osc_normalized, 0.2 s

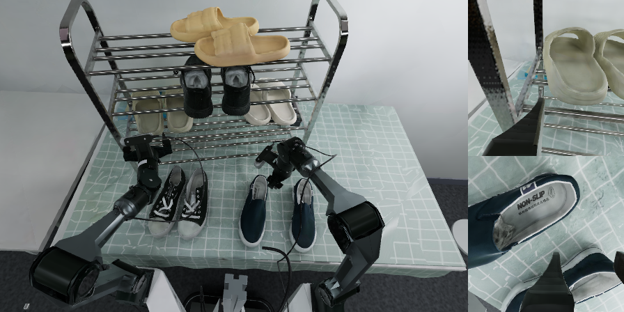R 344 -152 125, 13 -5 -99, 80 -59 14, 60. L 388 298 256, 92 28 -26, 29 -96 0, 92. Camera -113 10 907, 57 1 -82, 5 -100 3

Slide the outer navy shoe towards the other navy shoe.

[-0.029, -0.095, 0.004, 0.032, 0.018, -0.219, -0.47, 0.001, -0.002, -0.002, 0.000, 0.000, 0.000, -0.94]
